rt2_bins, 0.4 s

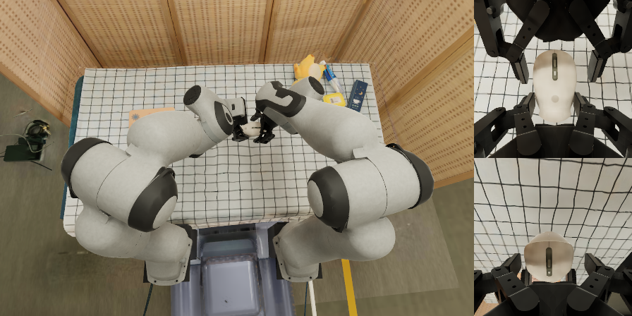R 407 -91 154, -6 51 -86, -100 -9 1, 85. L 410 -53 154, 4 -51 -86, -100 -7 0, 51. Camera -47 2 1170, 32 -2 -95, -2 -100 1

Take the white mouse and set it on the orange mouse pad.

0 128 120 134 128 128 128 0 128 129 128 128 128 129 221
